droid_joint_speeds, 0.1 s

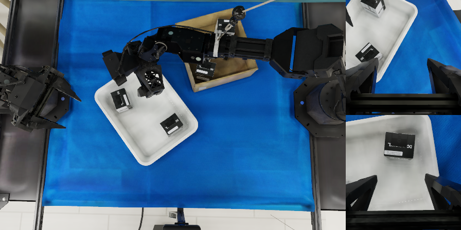R joints -9 38 -29 20 60 -44, 29 139 127, -22 42 -88, 88 48 1, 69. L joints -21 -64 56 -4 53 4, -81 283 225, -28 -64 -72, -91 40 0, 70. Camera -199 18 877, 18 1 -98, 3 -100 -1

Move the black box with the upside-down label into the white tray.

[-0.18, -0.28, 0.41, 0.06, 0.13, -0.47, 0.00, 0.00, 0.00, 0.00, 0.00, 0.00, 0.00, 0.00]
